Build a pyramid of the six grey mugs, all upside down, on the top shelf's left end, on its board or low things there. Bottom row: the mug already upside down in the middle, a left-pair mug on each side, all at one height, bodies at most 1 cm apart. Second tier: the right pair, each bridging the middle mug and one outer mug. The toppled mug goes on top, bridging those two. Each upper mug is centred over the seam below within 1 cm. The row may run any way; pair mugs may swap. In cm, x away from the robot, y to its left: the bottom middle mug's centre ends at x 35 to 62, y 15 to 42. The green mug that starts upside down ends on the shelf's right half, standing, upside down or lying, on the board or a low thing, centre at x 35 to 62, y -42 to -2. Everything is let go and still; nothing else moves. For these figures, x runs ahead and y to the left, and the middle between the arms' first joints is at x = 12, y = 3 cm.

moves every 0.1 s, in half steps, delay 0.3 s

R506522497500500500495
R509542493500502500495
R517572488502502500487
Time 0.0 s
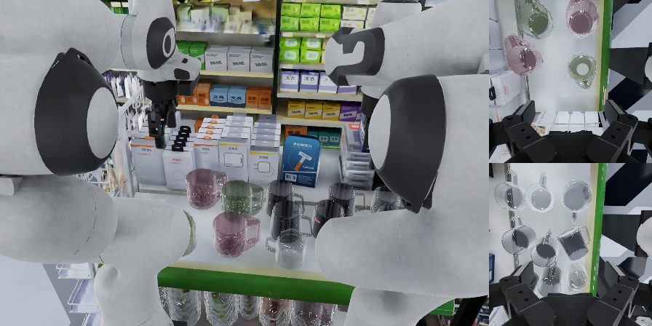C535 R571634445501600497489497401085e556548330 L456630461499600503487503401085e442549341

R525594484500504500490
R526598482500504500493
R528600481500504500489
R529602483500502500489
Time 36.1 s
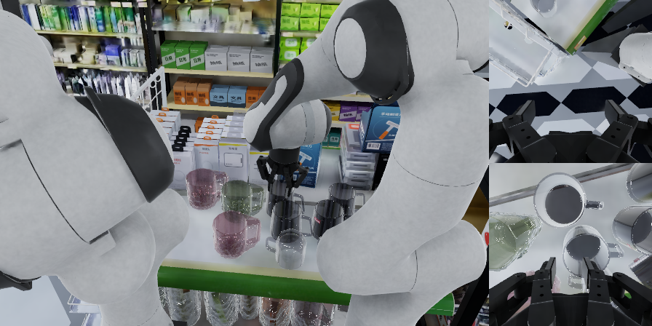C535 R524676467496600502593504464033e554542378 L395610427500600500555500416085e458559326

R498514504502506498500
R498512504
R498506504
hold
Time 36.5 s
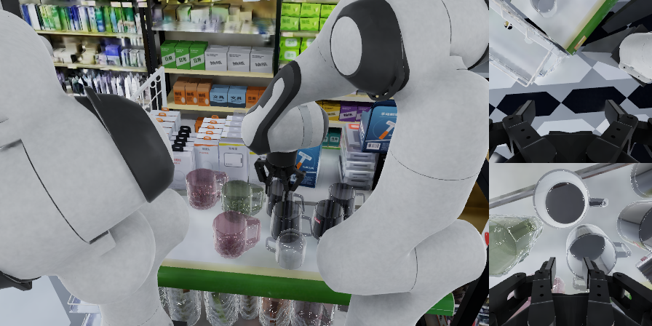C535 R522679467495600501592505460033e554542381 L395610427500600500555500416085e458559326

R500496502
R500492502
R500492502
R500492502
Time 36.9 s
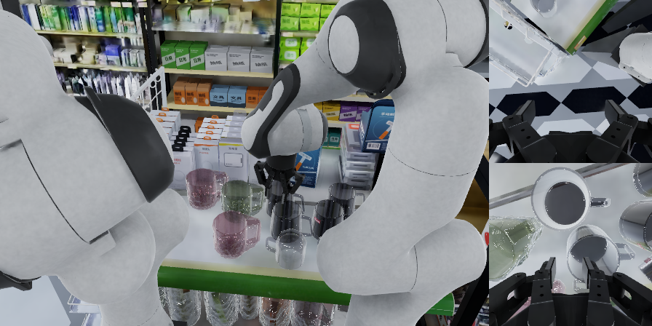C535 R522681468495600501591505460033e553543383 L395610427500600500555500416085e458559326

R504494502
R506494501
R508496499
R506496499
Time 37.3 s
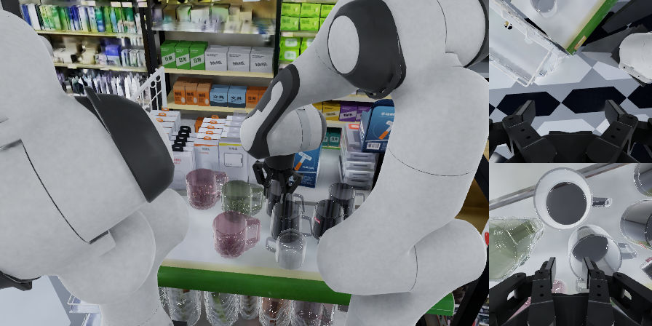C535 R521681468496600502591504459033e553543383 L395610427500600500555500416085e458559326

R502496498
R500496496
R500498496
R502498496
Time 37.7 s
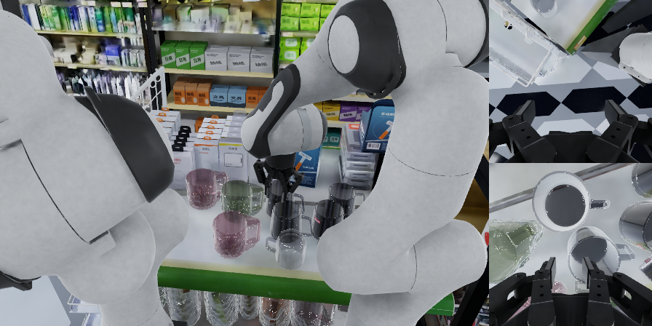C535 R522680468496600502591504458033e553543383 L395610427500600500555500416085e458559326

R501500494
R501502494
R501502494
R501502494
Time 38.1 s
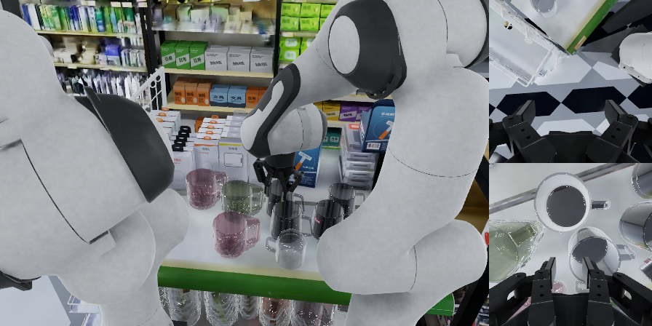C535 R522680468496600503591504458033e553543382 L395610427500600500555500416085e458559326

R502500496
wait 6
R496514498
R492528497
R492542499
R488556501
R489564507
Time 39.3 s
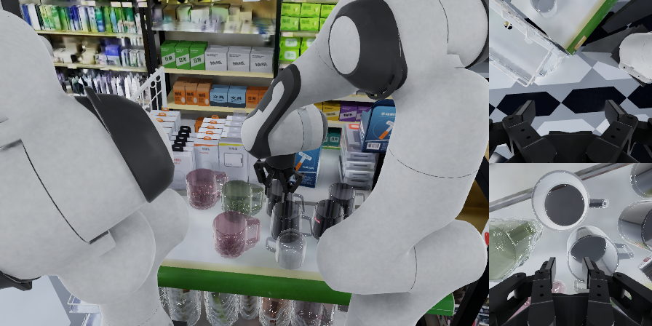C535 R522680468497600502591504458033e553543382 L395610427500600500555500416085e458559326

R487568509
R487566511
R489562511
R491546513
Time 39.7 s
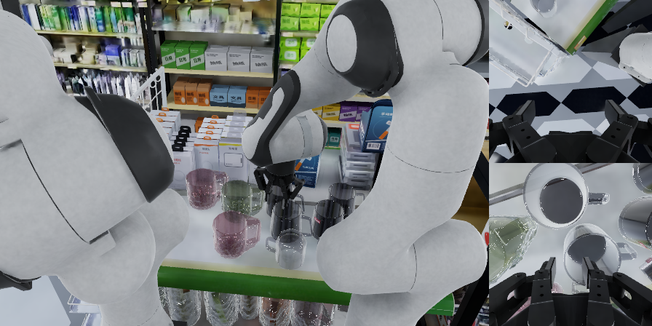C535 R522685466497600501591503459033e553544386 L395610427500600500555500416085e458559326

R493532515
R495520516
R496512518
R495510514502502502467
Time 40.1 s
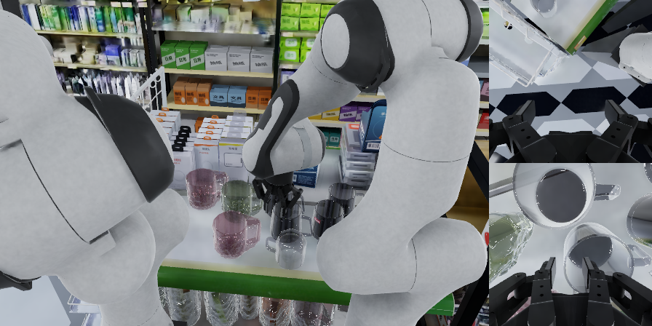C535 R522692465497600501591503459033e553546392 L395610427500600500555500416085e458559326

R495510510500500502467
R495508507500500500471 L511502511501498494500
R496504504500500500480 L524504522503498490500
R498502502500500500489 L543506536504496482500
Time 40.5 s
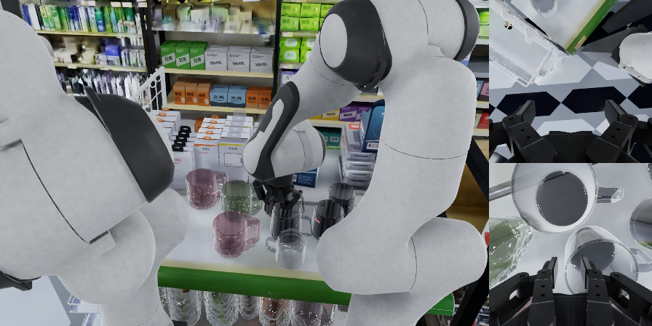C535 R522693467497600502591504458025e553546394 L395610427500600500555500416085e458559327

R500502498498500500493 L557508549504492476500
R500476498498500500493 L567508556502490472494
R500452498498500500493 L571510558499490470494
R500448498 L552506544498492476495
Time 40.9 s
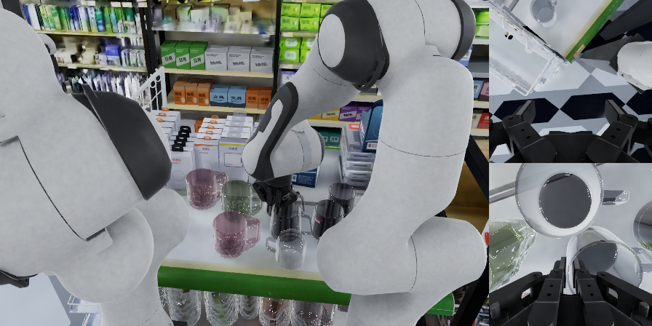C535 R521694468496600502591504458007e552547395 L399611430506600502555498417085e457559327

R502420496 L548506538498492478500
R501398492 L547504534498490480500
R501378488 L553504533498490478500
R501396486 L540502525499492484500
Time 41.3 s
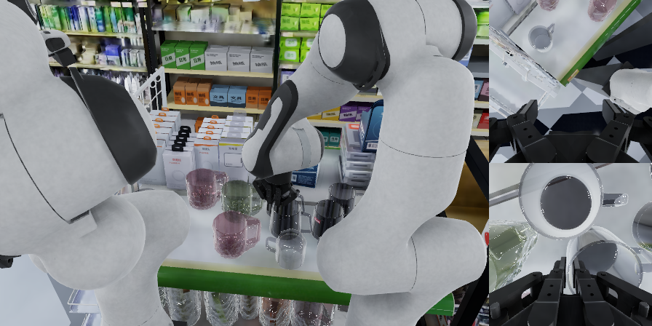C535 R521692469497600502590504458007e553546393 L409613438520598503558491419079e453556330

R502394480498498502493 L542502524497494484494
R506394473494502505493 L546504526496492482494
R507386471490504505493 L555504529496492478500
R506406475492502505493 L542504522495494484500
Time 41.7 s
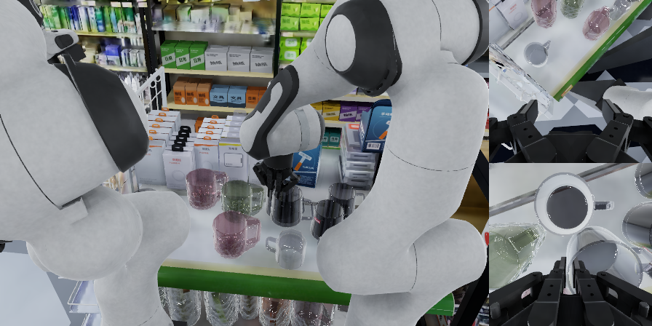C535 R521681470497600502590504457007e553543385 L417614442530595504559484421078e451554333

R513412467485510509493 L552506523492492481500
R520420456477518514493 L567508528492490477500
R519438460479516512493 L556506523492492481500
R519440460475518516493 L564510522490492479495
